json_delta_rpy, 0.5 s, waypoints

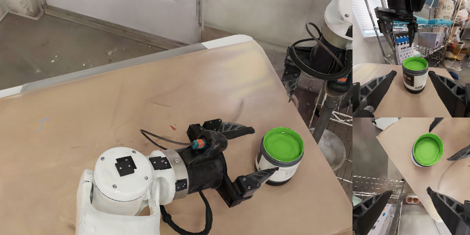R 491 -355 105, 0 0 -100, 64 77 0, 80. L 457 -221 76, -1 -95 -30, -100 1 0, 81. Camera 184 54 716, 51 -24 -83, -42 -91 0

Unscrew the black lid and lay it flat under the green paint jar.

{"right": {"position": {"x": 0.1, "y": 0.1, "z": 0.1}, "grip": 1.00}, "left": {"position": {"x": 13.8, "y": 22.4, "z": 30.1}, "rotation": {"roll": 0.6, "pitch": 0.0, "yaw": 0.3}, "grip": 1.00}}
